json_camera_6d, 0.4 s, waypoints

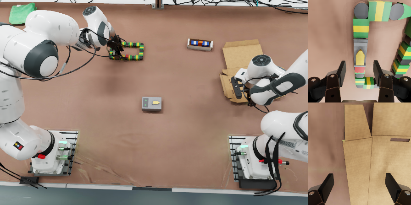R 533 -24 1149, 23 45 87, -9 -87 48, 88. L -198 -298 1218, 26 34 91, 3 -94 34, 50. Camera 1094, -1 -35 -94
{"right": {"position": [0.533, -0.024, 1.149], "rotation": [-0.969, 0.190, 0.156, -0.095, -0.874, 0.476], "gripper": 0.088}, "left": {"position": [-0.198, -0.298, 1.218], "rotation": [-0.965, 0.062, 0.255, 0.029, -0.940, 0.340], "gripper": 0.050}}

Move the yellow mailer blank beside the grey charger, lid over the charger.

{"right": {"position": [0.531, -0.021, 1.148], "rotation": [-0.967, 0.198, 0.159, -0.101, -0.874, 0.476], "gripper": 0.088}, "left": {"position": [-0.199, -0.297, 1.219], "rotation": [-0.966, 0.060, 0.253, 0.032, -0.938, 0.346], "gripper": 0.050}}
